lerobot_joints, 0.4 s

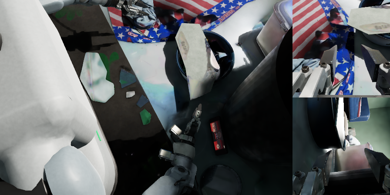R joints -62 64 -5 51 -82 22 50, 431 -114 114, 72 69 -7, 8 2 100, 51. L joints 95 -62 -44 -107 -19 23 21, 411 321 216, 77 -23 -60, -28 -96 2, 36. Camera 134 -249 1103, 13 26 -96, 90 -44 0
{"right_j1.pos": -62.0, "right_j2.pos": 63.6, "right_j3.pos": -5.4, "right_j4.pos": 51.0, "right_j5.pos": -81.7, "right_j6.pos": 22.0, "right_j7.pos": 50.5, "right_grip.pos": 50, "left_j1.pos": 94.9, "left_j2.pos": -62.4, "left_j3.pos": -43.6, "left_j4.pos": -106.7, "left_j5.pos": -18.7, "left_j6.pos": 22.9, "left_j7.pos": 21.3, "left_grip.pos": 35}

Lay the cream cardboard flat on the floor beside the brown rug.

{"right_j1.pos": -59.6, "right_j2.pos": 65.0, "right_j3.pos": -6.8, "right_j4.pos": 47.8, "right_j5.pos": -84.0, "right_j6.pos": 21.2, "right_j7.pos": 51.8, "right_grip.pos": 49, "left_j1.pos": 95.2, "left_j2.pos": -61.4, "left_j3.pos": -43.1, "left_j4.pos": -106.7, "left_j5.pos": -19.7, "left_j6.pos": 22.6, "left_j7.pos": 20.3, "left_grip.pos": 35}
